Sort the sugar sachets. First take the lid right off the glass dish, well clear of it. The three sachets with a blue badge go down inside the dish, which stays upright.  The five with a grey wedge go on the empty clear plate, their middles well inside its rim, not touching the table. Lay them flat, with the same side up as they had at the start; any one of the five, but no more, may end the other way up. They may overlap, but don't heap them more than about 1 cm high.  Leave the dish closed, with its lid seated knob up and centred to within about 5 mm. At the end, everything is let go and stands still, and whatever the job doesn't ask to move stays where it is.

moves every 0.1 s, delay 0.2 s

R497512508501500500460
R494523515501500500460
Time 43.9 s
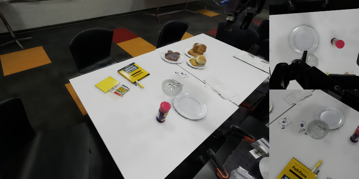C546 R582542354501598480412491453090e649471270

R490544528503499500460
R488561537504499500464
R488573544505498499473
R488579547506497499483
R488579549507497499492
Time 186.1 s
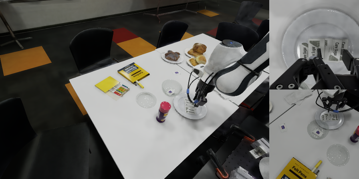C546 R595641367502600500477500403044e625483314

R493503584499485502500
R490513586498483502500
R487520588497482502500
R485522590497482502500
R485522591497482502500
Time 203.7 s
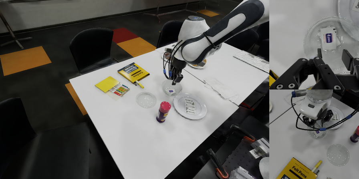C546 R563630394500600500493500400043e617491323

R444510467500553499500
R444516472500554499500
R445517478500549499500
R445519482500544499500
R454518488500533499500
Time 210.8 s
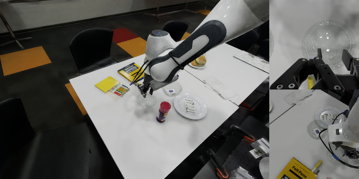C546 R529643375501600500414500449041e595501317

R501499500500500500471
R501499500500500500480
R501499500500500500486
R501499500500500500487
R501499500500500500487
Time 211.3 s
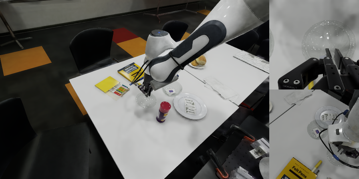C546 R529643375501600500414500449014e596500317

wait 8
R501488500
R501477500
R505454503
R511436506
R535437516
R557445525
R577465532
R586482535
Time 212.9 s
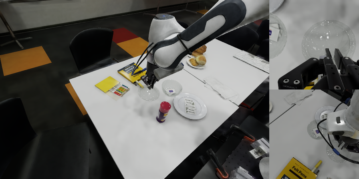C546 R535624379501600500414501450014e604492313

R579495531
R568501527
R543509519501498503490
R523515514501498504490
R506512508502498504490
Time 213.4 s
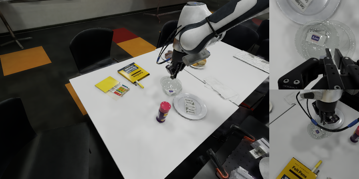C546 R564621390504600498413502450014e615485313

R495508505502498504490
R491504506502498504490
R490502507501499503490
R489502507501499503490
R489502507501499503490
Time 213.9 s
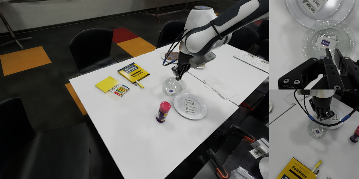C546 R571624391503600499414502449014e617485314

R490502507501499503490
R493502506
R496503505
R498502504
R499502503
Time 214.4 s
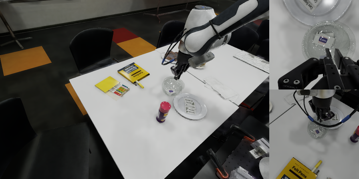C546 R568624392500600499414500448014e617485314

R500501502
hold
hold
hold
hold
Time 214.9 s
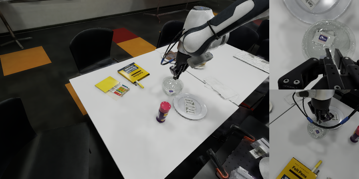C546 R568625393500600500414500448014e616486315

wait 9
R500503499
R500507499
R500510499
R501510499
R500512499
R500512500
R499512500
R499511501
R499510501
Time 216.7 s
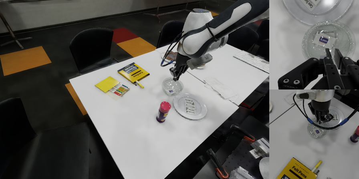C546 R568627393501600499414500448014e615487316

R499508501
R499506501
R499505501
R499504501
R499503500
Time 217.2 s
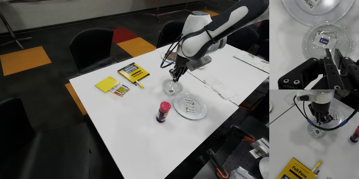C546 R568629393501600499414500448014e615488317

R499503500
hold
hold
hold
hold
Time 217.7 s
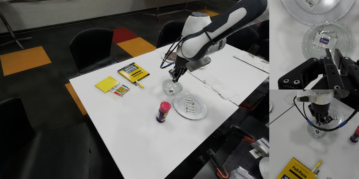C546 R568630393500600500414500448014e614488317

hold
R500499499500500500540
R500499499500500500540
R500499499500500500540
R500499499500500500535
R501499499500500500526
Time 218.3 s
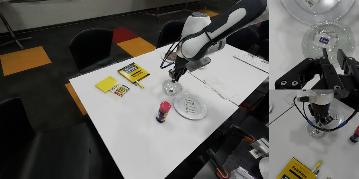C546 R568630393500600500415500448029e614488317

R501499499500500500517
R501499500500500500509
hold
hold
hold
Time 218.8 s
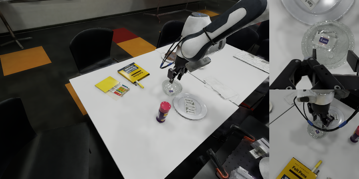C546 R568630393500600500414500448060e615488317

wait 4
R501485499
R501472499
R501455498
R502444496
R503446496
R504454496
R505472497
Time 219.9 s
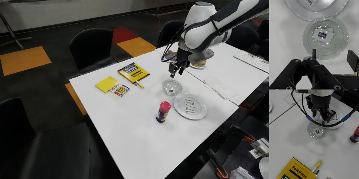C546 R567616394498600500414499448060e618484312

R505488497
R505499498499500497500
R506503498499500497500
R505503499499500497500
R505503499499500497500
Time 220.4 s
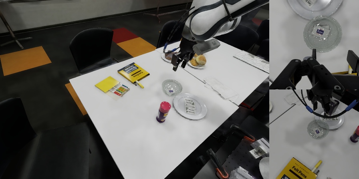C546 R567609393498600500414498448060e622480308

R504502501
R503502502
R501501502
R499501502
R498501502
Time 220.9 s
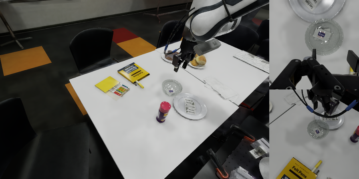C546 R568609392500600499415499447060e622480308

R497501502
R497501502
R498501502
R498501501
hold
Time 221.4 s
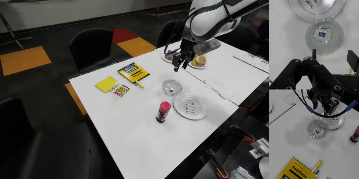C546 R568609393500600499414500448060e622480308

hold
hold
hold
hold
hold
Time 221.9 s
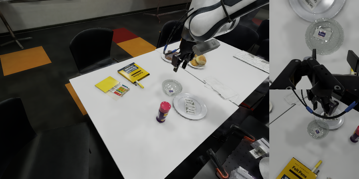C546 R568609393500600499414500448060e621481308

hold
hold
hold
hold
hold
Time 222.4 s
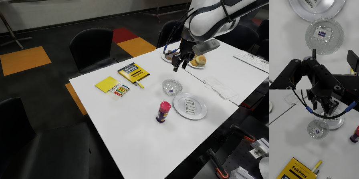C546 R568609393500600499414500448060e621481308

hold
hold
hold
hold
hold
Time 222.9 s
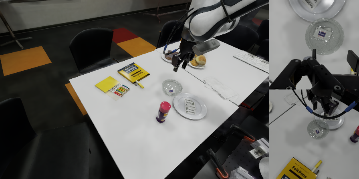C546 R568609393500600499414500448060e621481308

done
